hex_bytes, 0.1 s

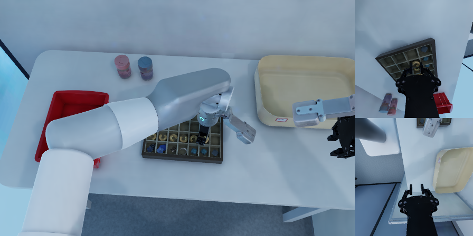R 353 593 231, 0 100 0, 7 0 100, 30. L 82 818 341, 0 100 -2, -36 -1 -93, 23. Camera 862, 0 89 45, 100 0 0

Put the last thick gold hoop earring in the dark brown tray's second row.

8008008008008008009357F87FE80E8008008007C9
